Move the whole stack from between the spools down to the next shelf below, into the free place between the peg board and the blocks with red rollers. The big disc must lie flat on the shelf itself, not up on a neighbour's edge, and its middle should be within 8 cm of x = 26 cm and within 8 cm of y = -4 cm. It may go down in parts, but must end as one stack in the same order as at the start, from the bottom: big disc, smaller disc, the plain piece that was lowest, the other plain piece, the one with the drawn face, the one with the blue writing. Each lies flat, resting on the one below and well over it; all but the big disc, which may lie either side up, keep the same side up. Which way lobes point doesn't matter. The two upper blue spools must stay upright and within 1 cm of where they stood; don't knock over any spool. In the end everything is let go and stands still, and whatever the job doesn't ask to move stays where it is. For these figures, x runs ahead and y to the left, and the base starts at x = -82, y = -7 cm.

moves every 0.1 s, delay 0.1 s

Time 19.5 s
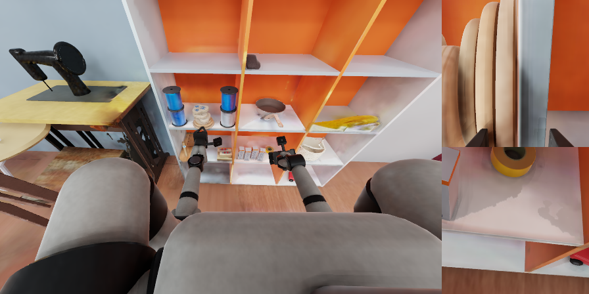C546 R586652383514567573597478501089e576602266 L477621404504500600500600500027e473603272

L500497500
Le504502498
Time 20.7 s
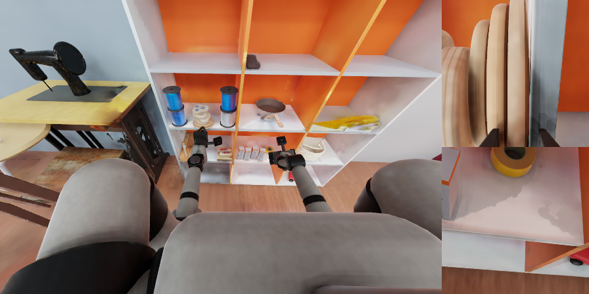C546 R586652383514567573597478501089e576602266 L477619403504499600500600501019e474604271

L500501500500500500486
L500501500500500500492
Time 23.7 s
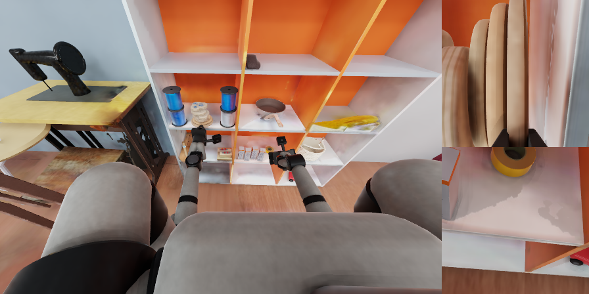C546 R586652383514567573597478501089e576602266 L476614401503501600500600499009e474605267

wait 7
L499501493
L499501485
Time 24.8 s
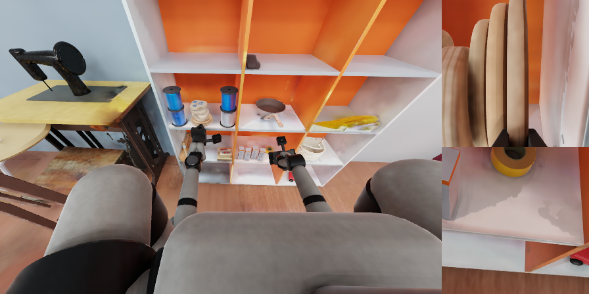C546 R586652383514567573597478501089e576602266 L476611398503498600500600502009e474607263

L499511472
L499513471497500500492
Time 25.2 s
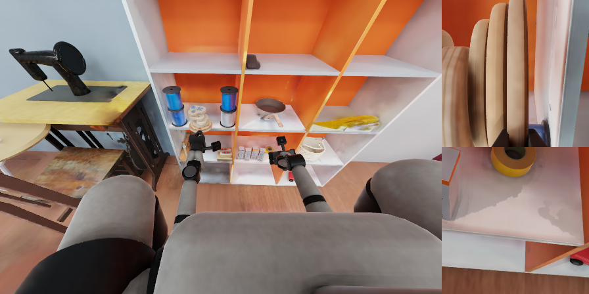C546 R586652383514567573597478501089e576602266 L475611386503499600500600501009e473610251

L499516470497500500492
L499519466497500500492
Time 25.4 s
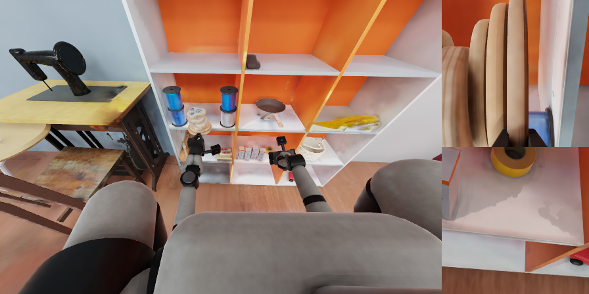C546 R586652383514567573597478501089e576602266 L475611380503498600499600502009e473610245

L499528472e493500475
L498539481e492500486
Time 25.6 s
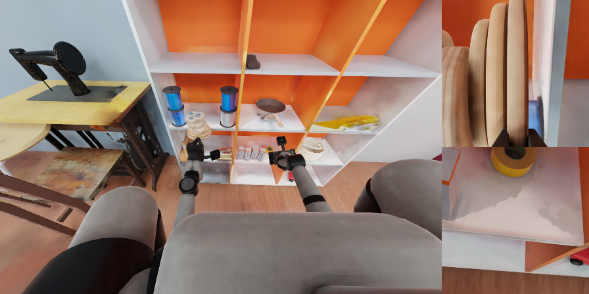C546 R586652383514567573597478501089e576602266 L475614374503499600499600501009e472610240

L497533489
L495533494
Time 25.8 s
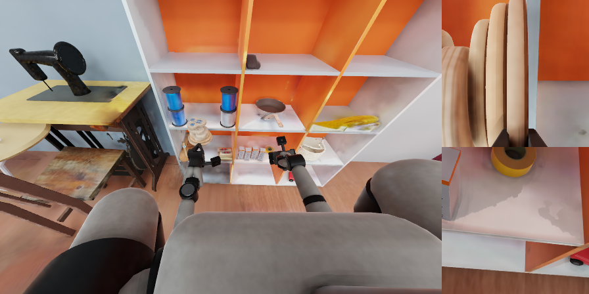C546 R586652383514567573597478501089e576602266 L476621371505499600499600501009e471610238

L494536498
L494542500
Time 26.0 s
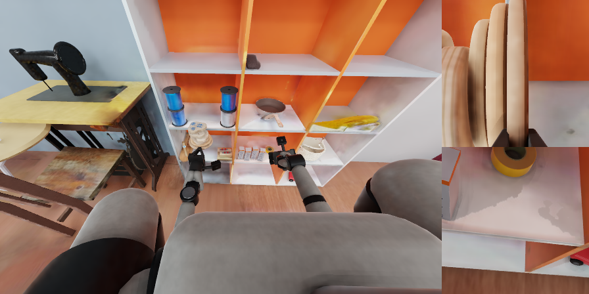C546 R586652383514567573597478501089e576602266 L476624370505499600499600501009e471610237

L493529501
L494524502
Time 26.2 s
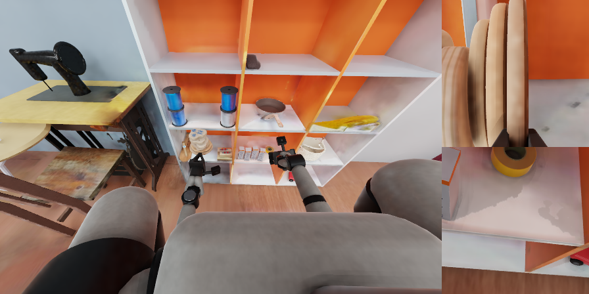C546 R586652383514567573597478501089e576602266 L475635369505501600499600499009e471610240

L494528503
L493539502
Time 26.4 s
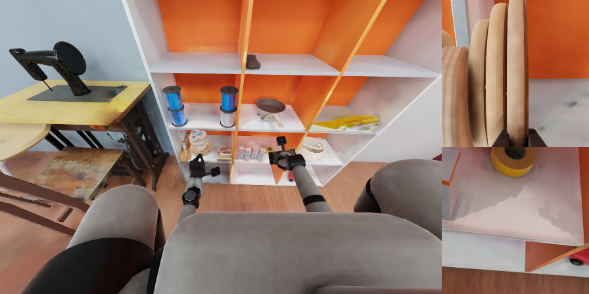C546 R586652383514567573597478501089e576602266 L475638370505499600499600501009e471610242

L495529500
L497524501
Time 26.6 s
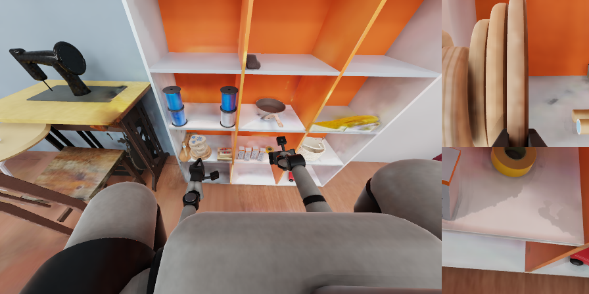C546 R586652383514567573597478501089e577602266 L473646369504502600500600498009e472611245

R501502500e504518498 L496528502498499500492e509519506
R502506499e504522498 L496527500500499500492e506524502
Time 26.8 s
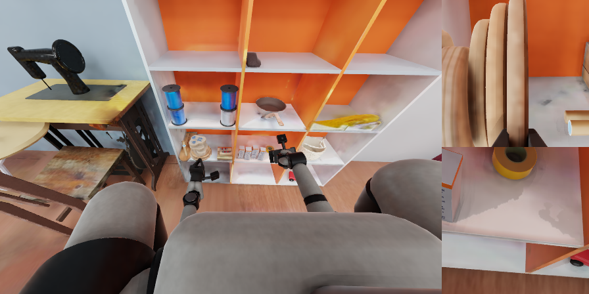C546 R586648383514567573598478502089e577602266 L473647370504502600500600498009e474610246

R503505498 L496530499
R502503501 L498522500503500500492
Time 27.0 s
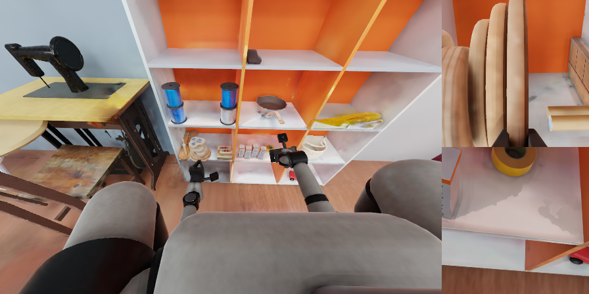C546 R586646382514567573597478501089e578602265 L473649370504503600500600497009e475610247

R502505500 L497532501
R502505501 L495538503499499500492
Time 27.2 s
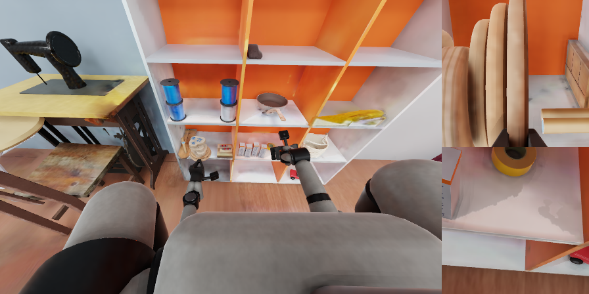C546 R586641382514567573598478501089e578601265 L473648370504502600500600498009e475610247

R502503502 L495531502501499500492
R502503503 L496529502
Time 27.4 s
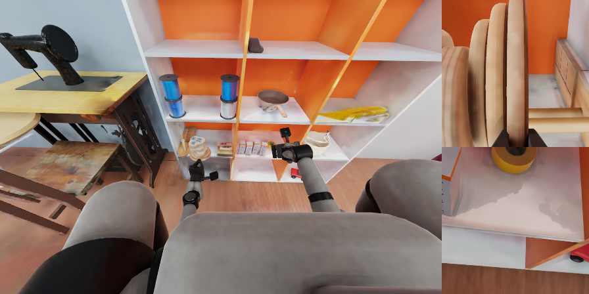C546 R586637382514568572598478501089e579601265 L472649371504503600500600497009e475610247

R501502503 L496532509
R501502502 L496539515499500500492
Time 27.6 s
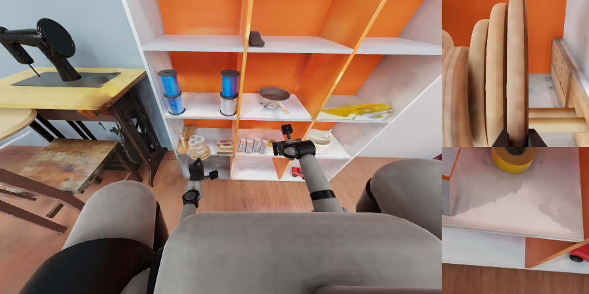C546 R586632382515568572597478501089e580600266 L472648372504503600500600497009e474610248

R501502502 L497526512503500500492
R502503503 L497515508504500500492
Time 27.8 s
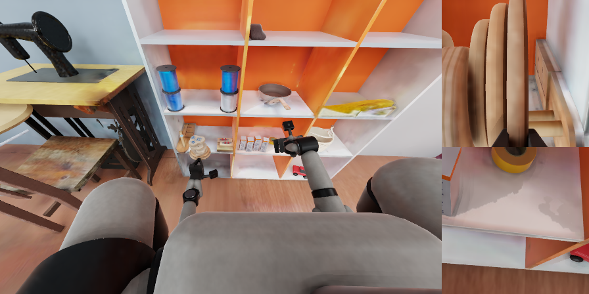C546 R586628382514567572598478501089e580600266 L472650374504505600500600495009e474610251

R501503503 L498519515503500500492
R501502503 L499528524
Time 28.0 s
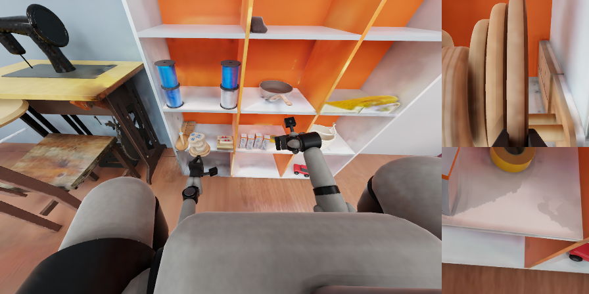C546 R586622382515568572597478501089e581599268 L472646376504502600500600498009e474610253

R501502502 L498520520
R501502502 L497514524
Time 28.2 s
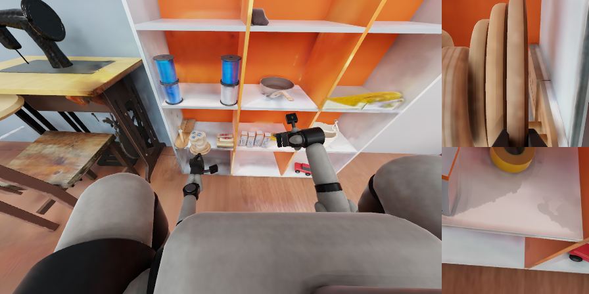C546 R587617382515567572597478501089e582598269 L472645380504502600500600498009e474609257

R500502502 L497516530e499514530
R500501503 L498513528
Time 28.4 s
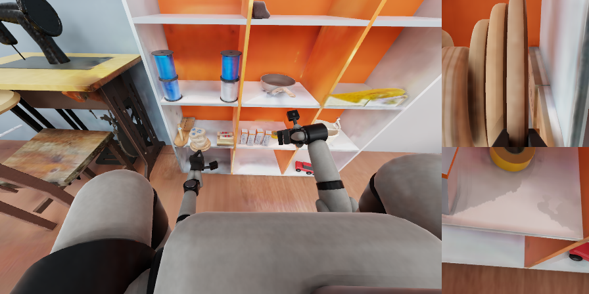C546 R587613382515568572597478501089e582597270 L472643385505501600500600499009e474607261

R500501503 L499511529
L498512531
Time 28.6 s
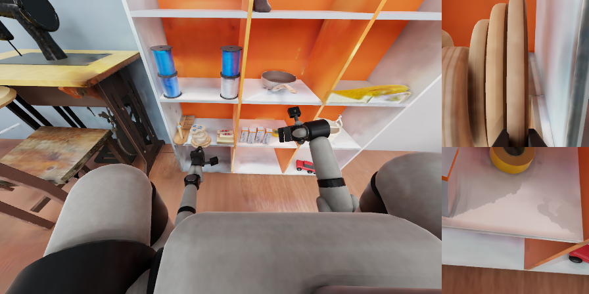C546 R587610382515567573597477501089e583597271 L472642389505502600500600498009e474606266

R501498503 L497510526
R500502502 L498509521
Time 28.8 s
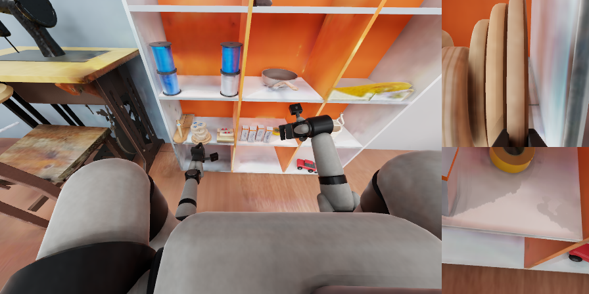C546 R587607382515568572597478501089e583596273 L473641395505503600500600497009e474604272

R500503501 L497513518
R500501502 L496518510
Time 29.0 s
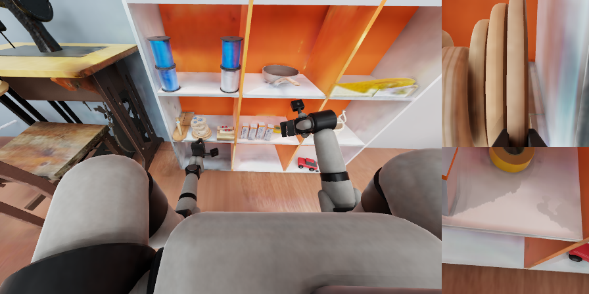C546 R587601382515568572597478501089e584594275 L473636400505500600500600500009e474601276

R500500502 L496520504
L497514500
